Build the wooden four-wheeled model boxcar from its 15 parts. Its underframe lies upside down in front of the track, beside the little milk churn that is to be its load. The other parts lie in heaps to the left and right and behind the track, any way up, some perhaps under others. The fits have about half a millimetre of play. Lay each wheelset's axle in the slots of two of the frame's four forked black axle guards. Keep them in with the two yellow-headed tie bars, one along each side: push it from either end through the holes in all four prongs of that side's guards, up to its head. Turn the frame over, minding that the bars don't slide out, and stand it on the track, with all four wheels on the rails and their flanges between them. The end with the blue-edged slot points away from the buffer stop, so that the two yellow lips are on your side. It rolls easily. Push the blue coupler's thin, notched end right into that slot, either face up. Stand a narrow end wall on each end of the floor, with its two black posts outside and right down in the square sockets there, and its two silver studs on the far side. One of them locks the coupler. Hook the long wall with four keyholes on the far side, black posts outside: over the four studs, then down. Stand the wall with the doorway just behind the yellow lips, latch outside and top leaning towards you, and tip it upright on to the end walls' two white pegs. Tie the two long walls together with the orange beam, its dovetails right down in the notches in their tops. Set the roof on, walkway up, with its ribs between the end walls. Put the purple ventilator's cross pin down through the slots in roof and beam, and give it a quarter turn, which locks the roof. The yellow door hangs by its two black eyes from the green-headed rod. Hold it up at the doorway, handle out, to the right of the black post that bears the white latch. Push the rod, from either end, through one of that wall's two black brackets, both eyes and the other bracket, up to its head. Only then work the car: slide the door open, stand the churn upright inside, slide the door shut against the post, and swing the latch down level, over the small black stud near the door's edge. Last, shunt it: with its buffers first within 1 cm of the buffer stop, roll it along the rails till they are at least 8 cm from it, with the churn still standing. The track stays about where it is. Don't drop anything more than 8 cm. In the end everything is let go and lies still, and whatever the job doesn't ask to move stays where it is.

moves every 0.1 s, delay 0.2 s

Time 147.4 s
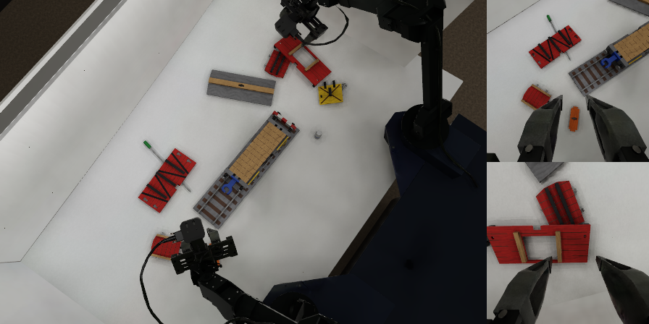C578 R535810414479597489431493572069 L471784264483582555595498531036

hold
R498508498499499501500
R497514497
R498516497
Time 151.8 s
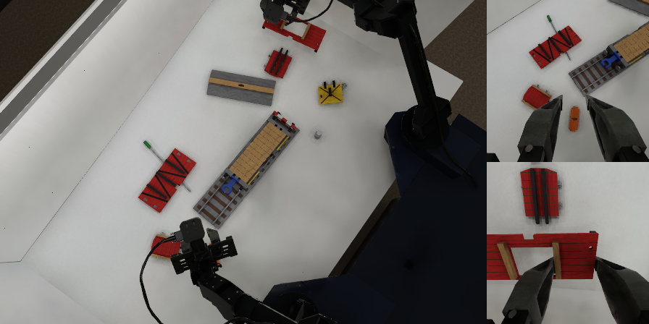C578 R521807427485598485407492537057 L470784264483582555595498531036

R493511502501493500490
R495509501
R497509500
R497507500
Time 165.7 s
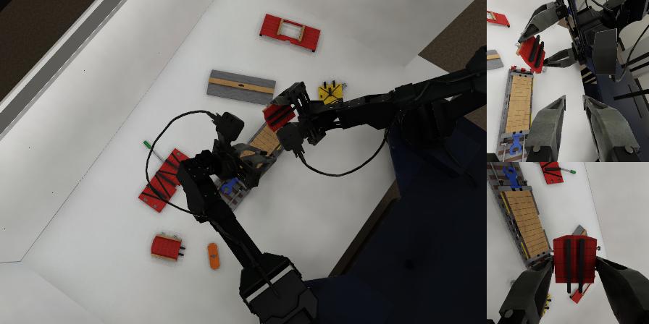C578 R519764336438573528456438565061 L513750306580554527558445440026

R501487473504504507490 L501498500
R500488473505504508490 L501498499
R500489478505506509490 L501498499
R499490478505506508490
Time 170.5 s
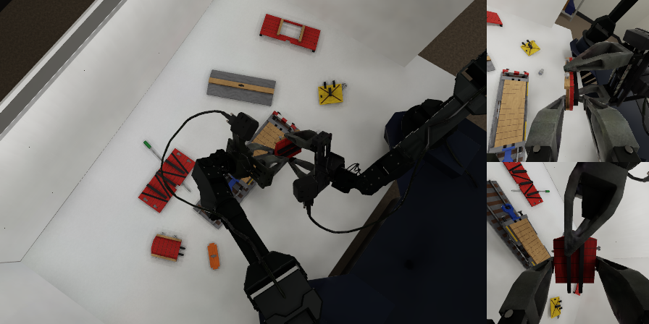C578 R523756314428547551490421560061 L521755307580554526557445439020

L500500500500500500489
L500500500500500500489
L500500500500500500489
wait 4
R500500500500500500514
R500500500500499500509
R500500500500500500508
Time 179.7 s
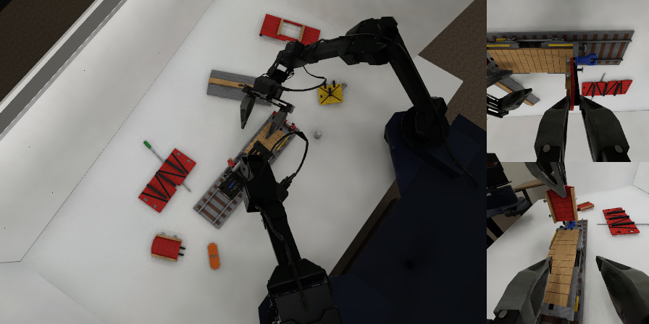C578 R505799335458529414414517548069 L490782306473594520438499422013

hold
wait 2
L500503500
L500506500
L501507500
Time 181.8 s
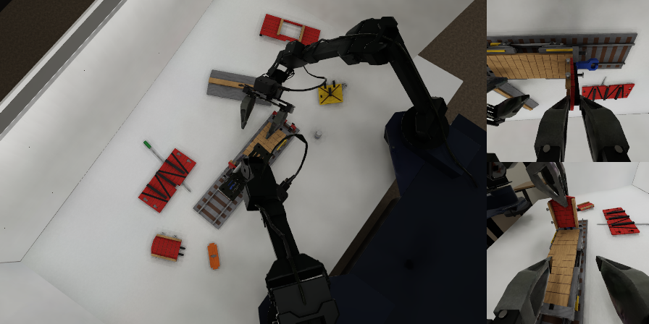C578 R505799335458529414414517548069 L491787306472594520438498422013

hold
L499502499
L499504499
L499506500
L499506500
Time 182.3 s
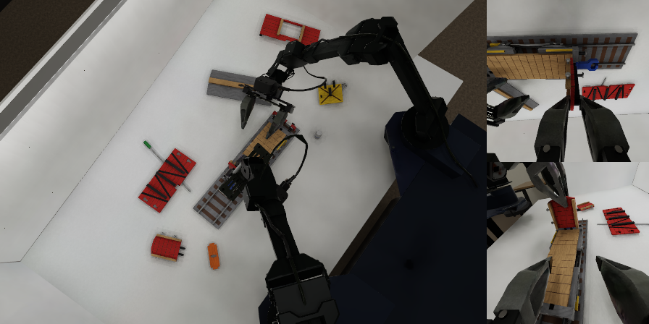C578 R505799335458529414414517548069 L491788306472594520437498422013

L499506500
L499506500
L499504500
hold
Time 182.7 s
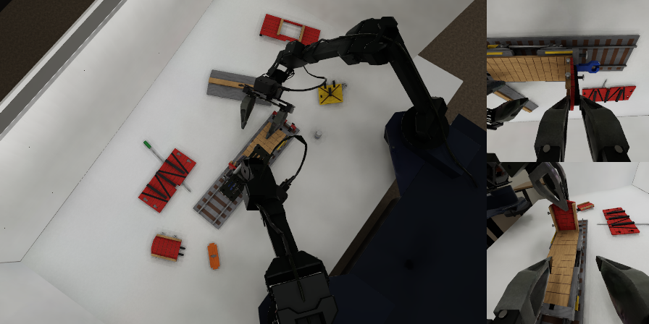C578 R505799335458529414414517548069 L491790306472594520438498422013

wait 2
L499501500500499500514
L499501500500499500510
L499501499499500500507
hold
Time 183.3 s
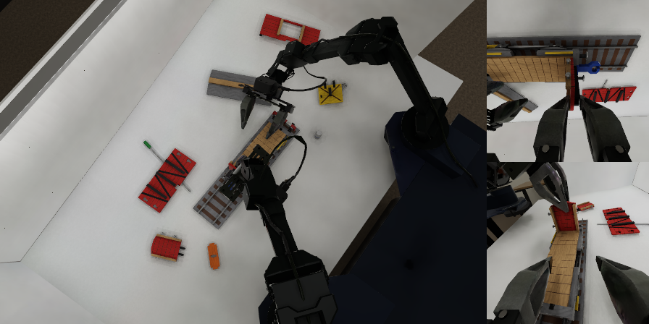C578 R505799335458529414414517548069 L491790306472594520438498422018

hold
hold
hold
hold
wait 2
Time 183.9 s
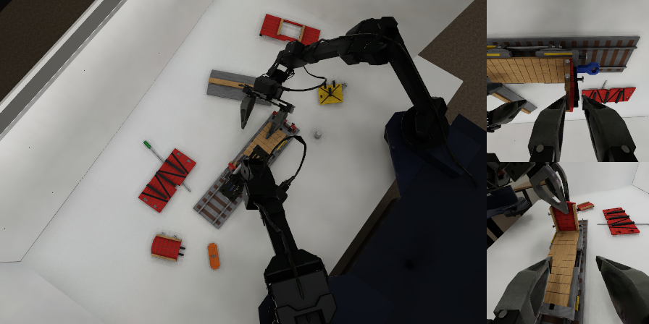C578 R505799335458529414414517548069 L490791306472594519438498421022

hold
hold
L500498501
L500499501
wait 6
L501500501501500500479
L501500501501500500479
L500500500500499500489
L501500500500500500489
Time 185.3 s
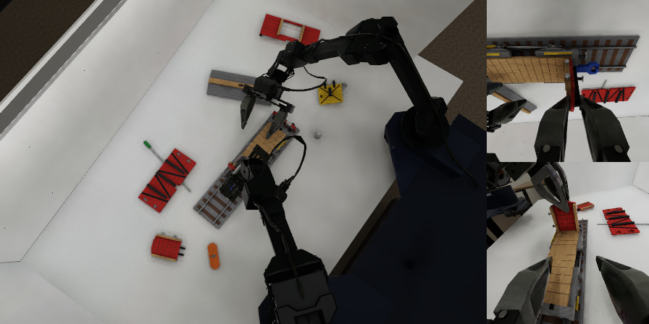C578 R505799335458529414414517548069 L490791306472594519438498422013

L500500500500500500489
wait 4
L500498501
L500495502
L500494501
L501495501
L501495501
L500495502
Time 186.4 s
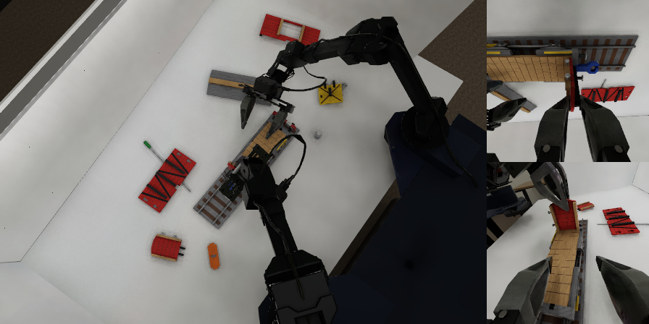C578 R505799335458529414414517548069 L490789306472594519439497421013

L500495502
L500497502
L500497502
L500497503
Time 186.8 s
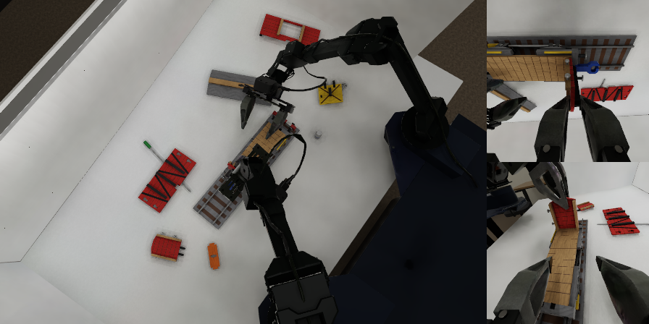C578 R505799335458529414414517548069 L490789306472594518439497421013

L500498502
L500499502
hold
hold
hold
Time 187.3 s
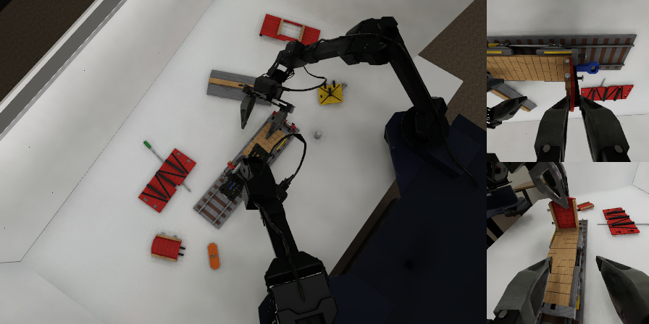C578 R505799335458529414414517548069 L490788306472594519438497421013

hold
L502502500
L503504498
L502504499
L503505499
L503505500499500501490
L503506500
L503507499
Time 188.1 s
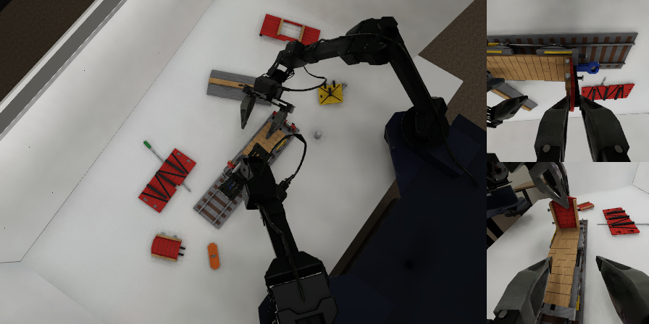C578 R505799335458529414414517548069 L490788306471594519438497422013

L504506499
L503506499
L503506499
L503504499
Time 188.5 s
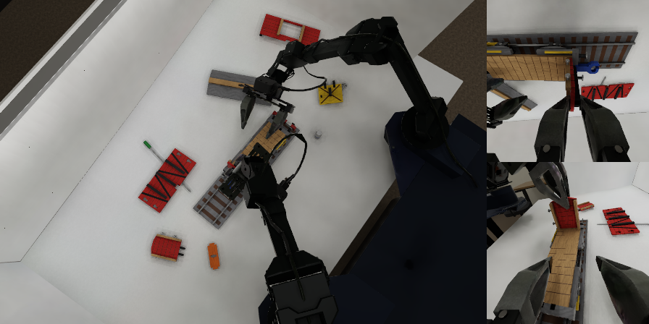C578 R505799335458529414414517548069 L490789306470594519438496422013

L503503499
L502503499
L503503499
L502502499
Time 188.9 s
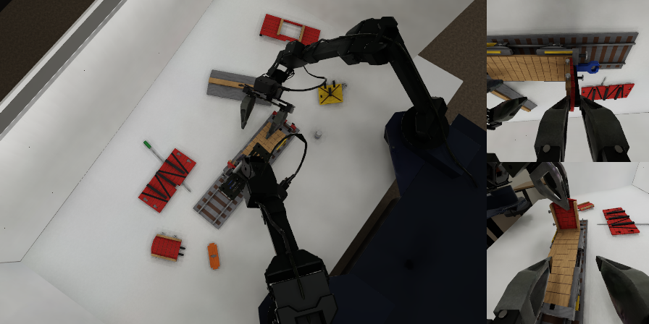C578 R505799335458529414414517548069 L490789306470594519438496422013

L500500500
L500500500
hold
hold
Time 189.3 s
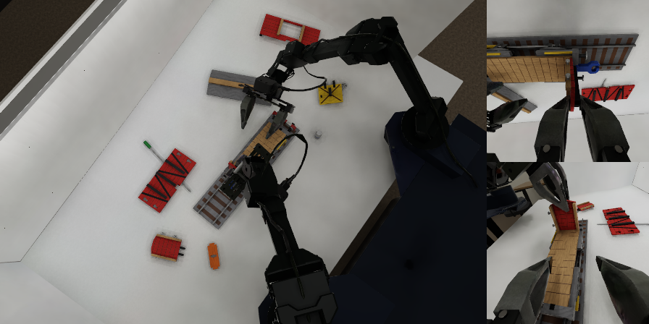C578 R505799335458529414414517548069 L490790306471594518438496422013

hold
L497499499
L496499497
L496499496
L495499495
L495496497
L495495497
L494494497
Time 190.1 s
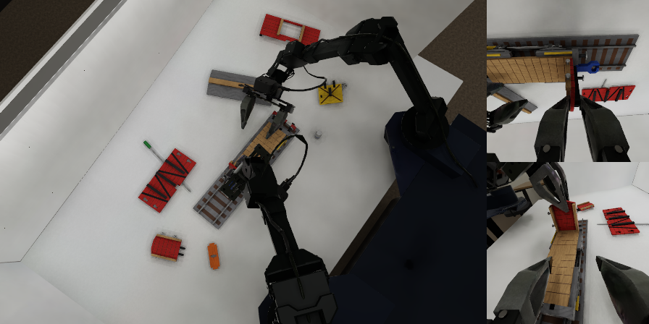C578 R505799335458529414414517548069 L491790306471594519438496422013

L494493498
L494494498
L495495498
L495495498
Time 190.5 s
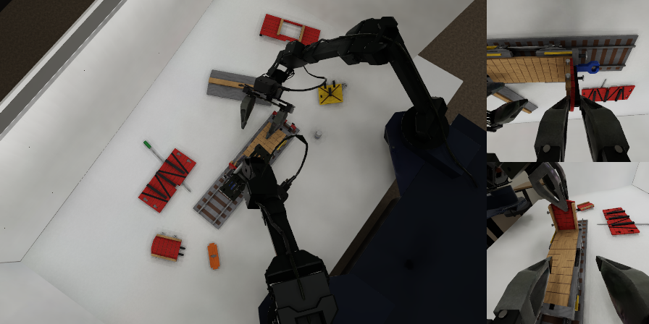C578 R505799335458529414414517548069 L491790306472594519438497422013

L495496498
L494496498
L495496499
L496497499
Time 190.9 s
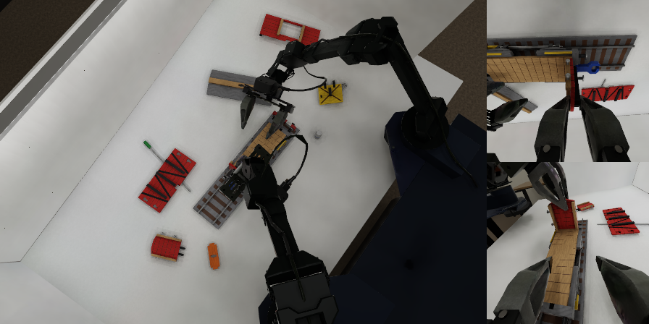C578 R505799335458529414414517548069 L490789305471594518438496422013

L498498500
hold
hold
hold
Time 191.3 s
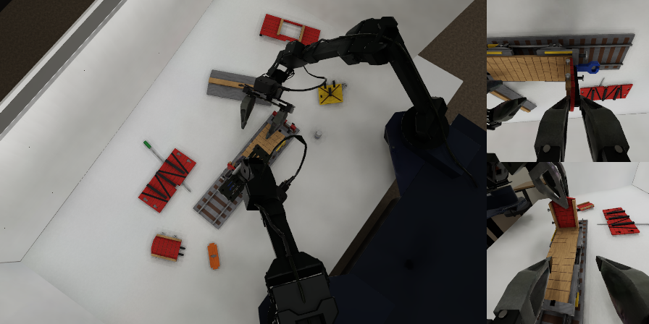C578 R505799335458529414414517548069 L490788305471594519438496422013

hold
L499499501
L499497501
L499497500
L500496500
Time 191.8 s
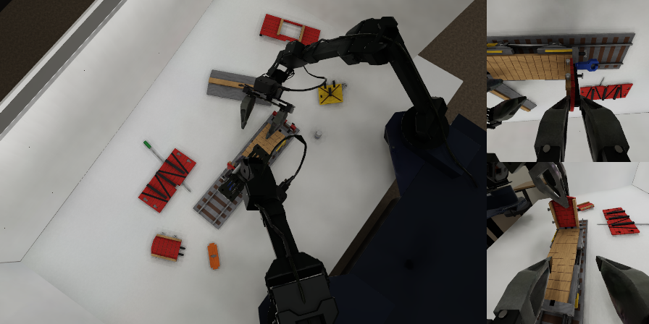C578 R505799335458529414414517548069 L490788305471594519438496422013

L500494500
L500493500
L501495500
L501498500
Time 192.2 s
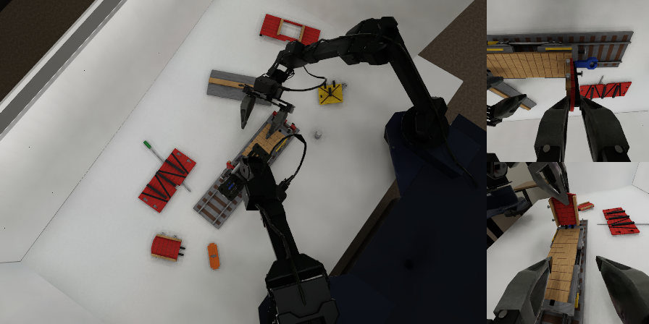C578 R505799335458529414414517548069 L489786305471594519438496422013

hold
hold
hold
hold
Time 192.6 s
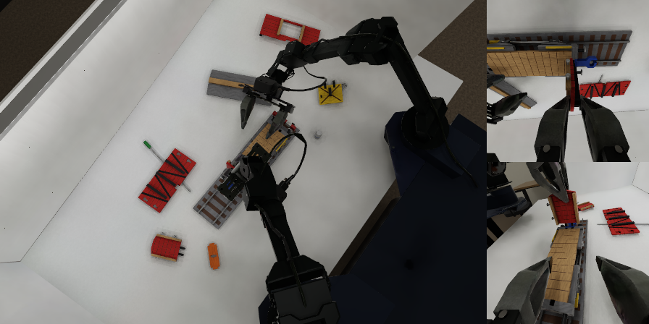C578 R505799335458529414414517548069 L489785305471594519438496422013

R501501499506498495500
R502502500513497491500
R502499500518497489500
R501499499520497489500
R503499500521499489500
R504500500522500490500
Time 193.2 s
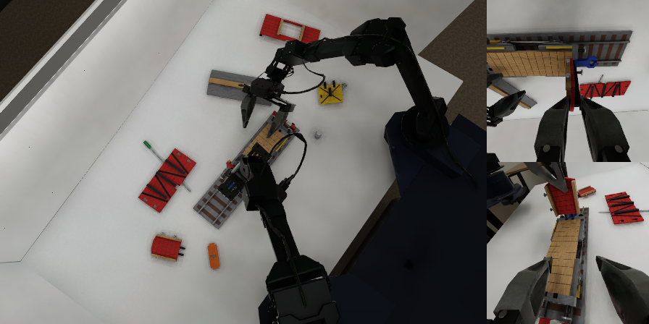C578 R506800336464546419415520549069 L489785306471594519438496422013

R506499501522501491500
R509501501522502491500
R510500501522503492500
R511501502522504493500
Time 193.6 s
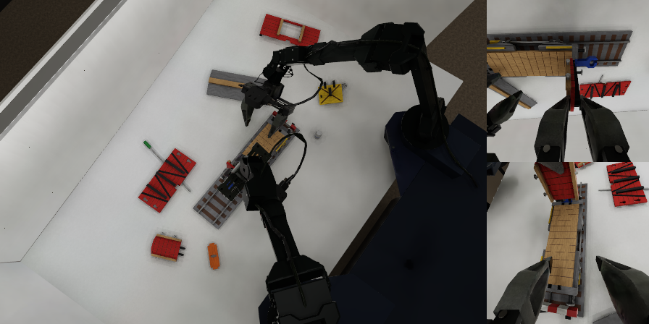C578 R508800337471569434418518555069 L489785306471594519438496422013

R513500502522505496500
R515501503523505497500
R516500505523506500500
R517500505523506501500
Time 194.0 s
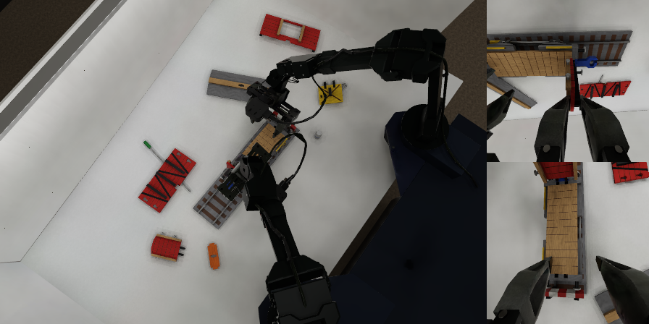C578 R513800338474588460424507565069 L489785306471594519438496422013

R519499505522506504500 L501491500501496499490
R520499506521506507500 L500482500502492498490
R523499507519506511500 L501482501503486496490
R526499508517506514500 L502486501504481494490
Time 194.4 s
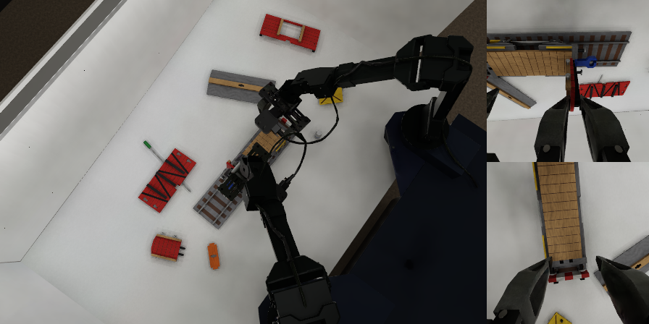C578 R518799340470594484430489570069 L489784305471594518440497420013

R528499508512506517500 L503490502504479494490
R530499507507506519500 L503491503505479493490
R528500507500507519500 L504491504505479493490
R525500506496507517500 L505492505504479493490
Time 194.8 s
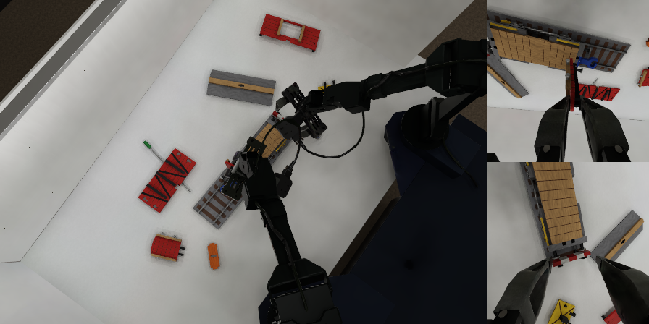C578 R529798344450586506444463574069 L490779306473595516462505408013

R517502504494504511500 L504494504502487496490
R515502502491503509500 L505496505502487496490
R516504500487503509500 L507496506503483495490
R516504500483505509500 L510496507503480493490
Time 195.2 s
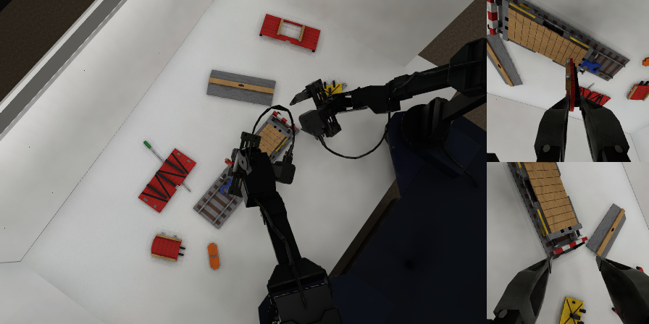C578 R535796346436577506459460582069 L490777307476596514483510402013

R514504499481505508500 L511495508503480493490
R511504497480505506500 L511495510503479493490
R510505496478504505500 L512496510502479493490
R508506495478503503500 L512497510502481493490
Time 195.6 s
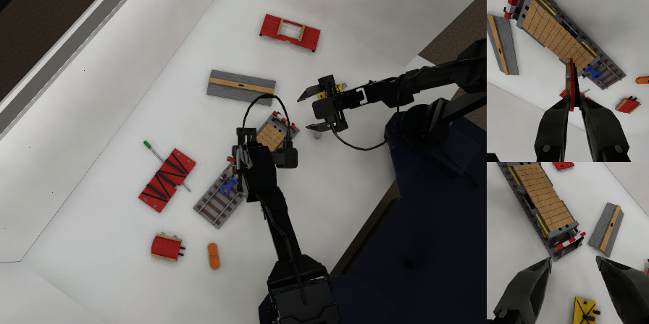C578 R539795348427568497472474592069 L493775309479597512510515402013

R506506495480502502500 L511497509502484494490
R505506493483501500500 L510498508501486495490
R503506494490500499500 L509498508501488495490
R502505495495499499500 L509498508501488495490
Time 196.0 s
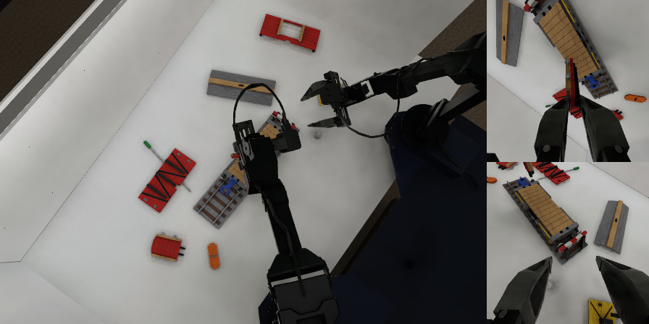C578 R540795348424564488478492597069 L495774311483598511530515406013

R501504496497498500500 L509498508501488496490
R500504496497499499500 L509498507501490496490
R500505497 L507500505500494498490
R500505497 L504500503
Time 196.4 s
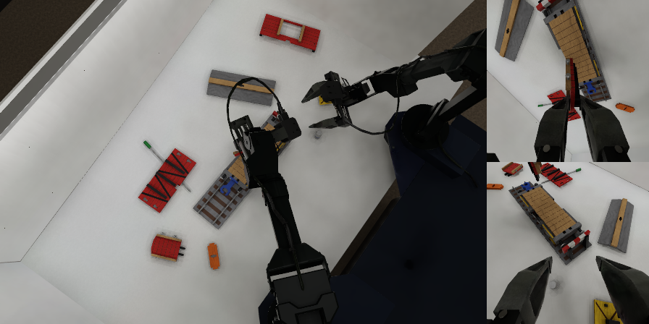C578 R541795347424563484478497597069 L498773313487599509545514412013

R500503498 L503500502
R500501498 L503500502
L503500502
L503500502
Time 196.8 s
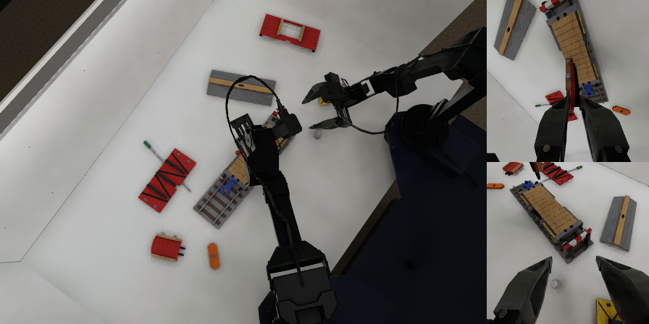C578 R541796346425564483477499597069 L498773314487599509547514413013

L502500502
hold
hold
hold
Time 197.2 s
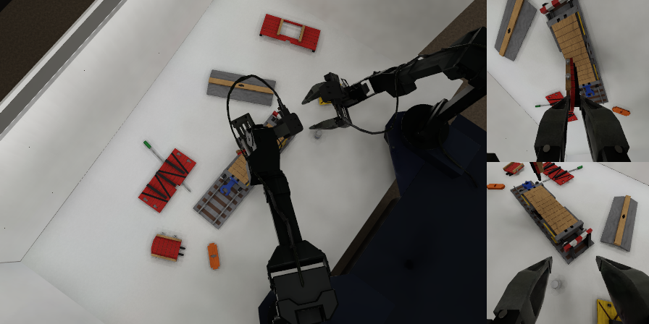C578 R541796346425564483477499597069 L499773314487599509548514413013

L504499504501493497490
L508498507501485495490
L512496511500481494490
L513497512500480493490
L514497512500480493490
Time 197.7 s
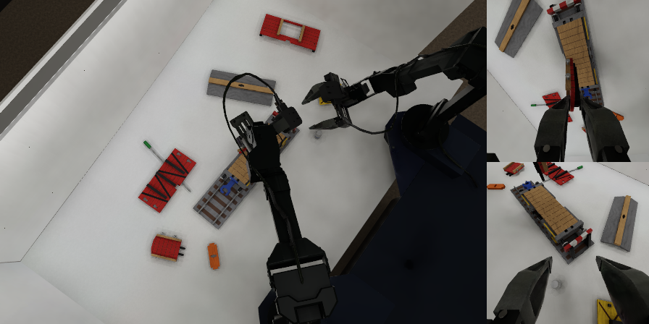C578 R541796346425564483477499597069 L500772316489599508558513420013

L513497512499480493490
L513498513499480494490
L513499512498479494490
L514498513498479494490
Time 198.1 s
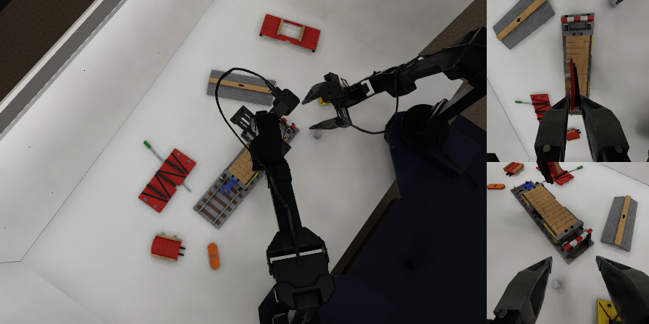C578 R541796346425564483477499597069 L505772321496600505580506441013

L514498513498480494490
L513498513498480494490
L513499512498480494490
L512499512497480495490
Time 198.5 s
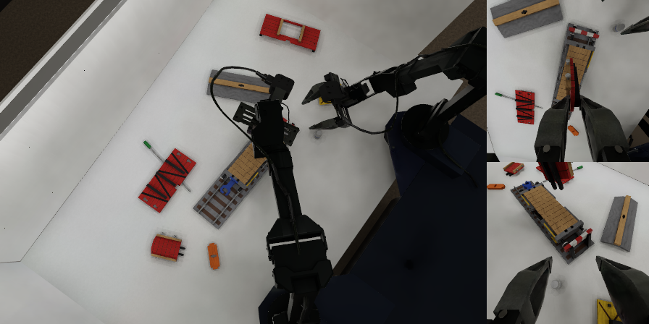C578 R541796346425564483477499597069 L510772325502600502594499465013

L512499512497480495490
L512500512496480495490
L512500511496480495490
L512500510496480496490
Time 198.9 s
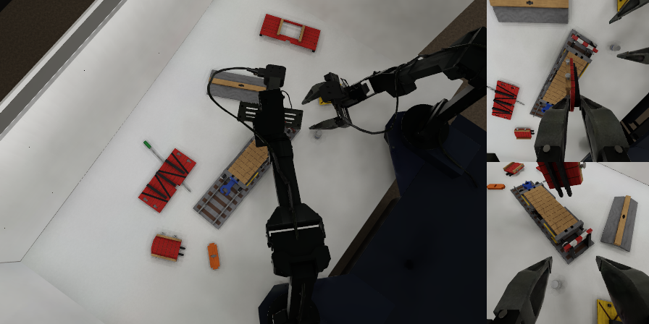C578 R541796346425564483477499597069 L514772329507600499599493488013

L511500510495480496490
L510501510495481496490
L509501509495481496490
L509501508494480496490
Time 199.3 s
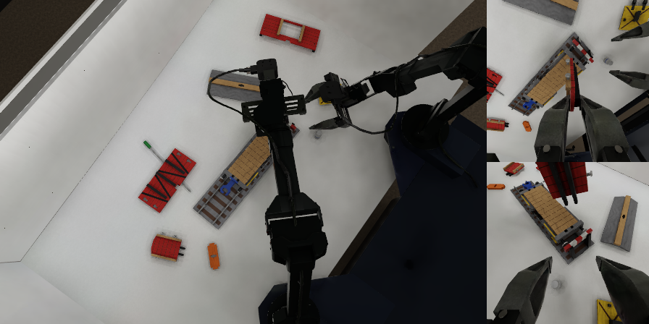C578 R541796346425564483477499597069 L518774332513599495598488516013

L508501508494480497490
L506502507493481497490
L506502506493481497490
L505503505492481498490
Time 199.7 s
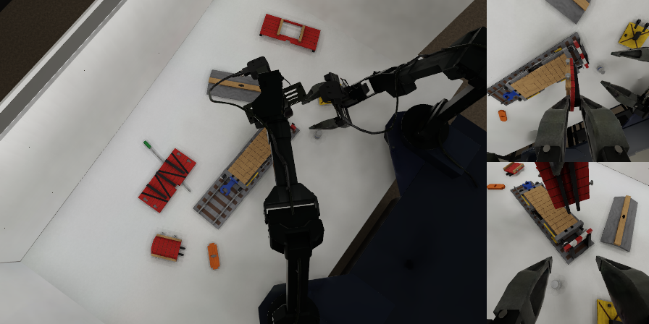C578 R541796346425563483477499597069 L521776336519598490588487545013

L504502504492481498490
L502503503492481498490
L501503502492481498490
L499504502494486499490
